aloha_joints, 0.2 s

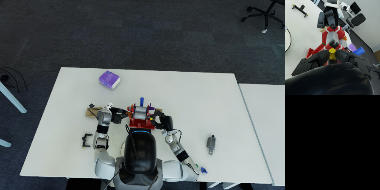R joints -12 -43 21 -23 3 3 -25, 300 -68 154, 32 92 -24, 72 -7 69, 11, tips -13 76 127, -13 95 124, -50 43 60. L joints -49 26 0 4 13 88 -59, 326 78 138, -11 -99 -1, 73 -7 -68, 21, tips 6 67 124, 8 95 129, 45 40 55. Camera -152 3 1053, 56 -1 -83, 2 -100 3
[-0.853, 0.446, -0.004, 0.065, 0.218, 1.541, -1.034, 0.22, 0.006, 0.067, 0.124, 0.008, 0.095, 0.129, 0.045, 0.040, 0.055, -0.209, -0.756, 0.370, -0.401, 0.048, 0.049, -0.434, 0.11, -0.013, 0.076, 0.127, -0.013, 0.095, 0.124, -0.050, 0.043, 0.060]

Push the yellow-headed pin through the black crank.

[-0.853, 0.446, -0.004, 0.065, 0.218, 1.541, -1.035, 0.00, 0.006, 0.068, 0.123, 0.008, 0.096, 0.130, 0.045, 0.040, 0.055, -0.211, -0.755, 0.373, -0.394, 0.044, 0.051, -0.436, 0.00, -0.013, 0.076, 0.127, -0.013, 0.096, 0.125, -0.050, 0.043, 0.060]
